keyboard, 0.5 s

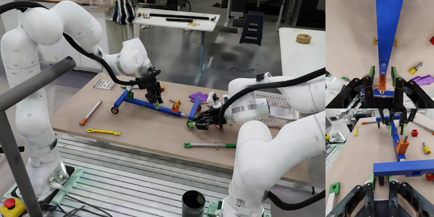R 135 796 1081, -86 43 28, 30 0 95, 30. L -18 773 1204, 36 92 -12, 30 1 95, 41. Camera 829, 0 55 83, 100 0 0

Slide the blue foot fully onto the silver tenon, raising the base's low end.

R> x30 L> d5 f16 s2 x1
